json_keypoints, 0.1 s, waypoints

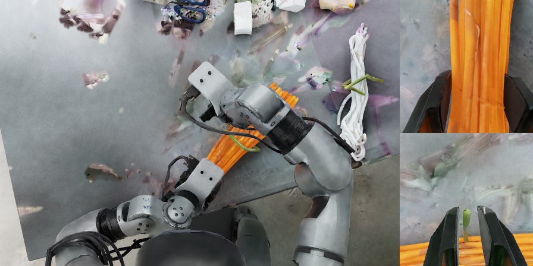R 336 -20 75, 24 25 -94, 71 -70 0, 15. L 200 -11 22, 55 -38 -74, -58 -82 -1, 42. Camera 148 3 853, 16 1 -99, 4 -100 0
{"right": {"points": [307.1, -50.6, 187.6, 323.7, -8.0, 75.3, 349.0, -32.8, 75.2]}, "left": {"points": [133.2, 34.6, 110.9, 181.6, -36.6, 21.6, 217.5, 14.3, 22.3]}}

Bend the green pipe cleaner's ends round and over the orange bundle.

{"right": {"points": [309.9, -49.8, 190.6, 325.8, -7.4, 78.1, 351.1, -32.5, 77.9]}, "left": {"points": [132.9, 33.8, 111.2, 193.5, -20.1, 22.2, 205.1, -3.8, 22.5]}}
